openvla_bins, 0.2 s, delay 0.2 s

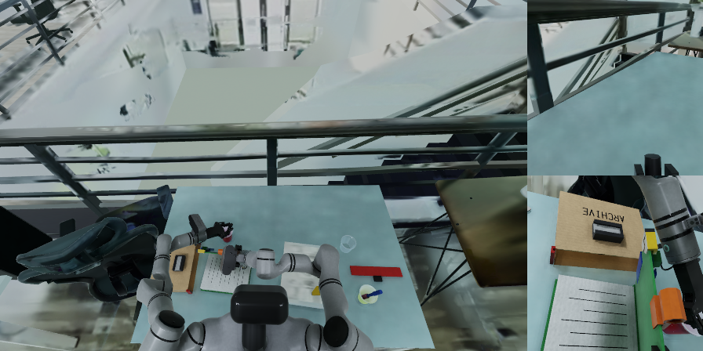R -130 342 1075, -43 22 88, 10 -95 29, 3. L -175 259 1254, 75 -11 65, 56 64 -53, 27. Camera 1233, -3 -62 -78

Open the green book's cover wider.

128 128 128 128 128 128 0 128 127 128 128 128 128 126
